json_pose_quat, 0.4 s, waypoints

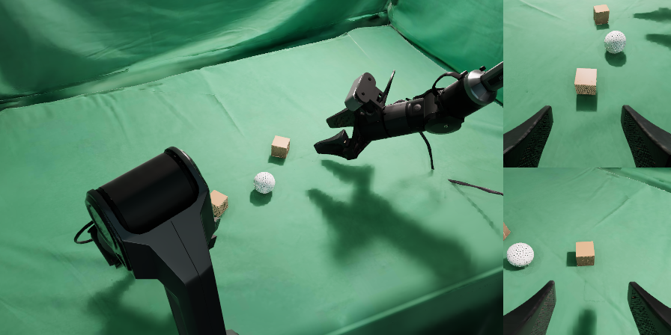R 390 -70 71, 60 60 -53, 71 -71 -1, 71. L 310 226 60, 52 -63 -57, -79 -62 -4, 70. Camera -288 377 784, 65 -28 -71, -39 -92 0
{"right": {"position": [0.390, -0.070, 0.071], "rotation": [0.187, -0.810, -0.334, -0.445], "gripper": 0.071}, "left": {"position": [0.310, 0.226, 0.060], "rotation": [0.187, 0.793, -0.396, 0.423], "gripper": 0.070}}

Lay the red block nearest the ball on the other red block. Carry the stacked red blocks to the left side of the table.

{"right": {"position": [0.415, -0.041, 0.062], "rotation": [0.209, -0.792, -0.356, -0.450], "gripper": 0.070}, "left": {"position": [0.321, 0.220, 0.056], "rotation": [0.230, 0.776, -0.411, 0.419]}}
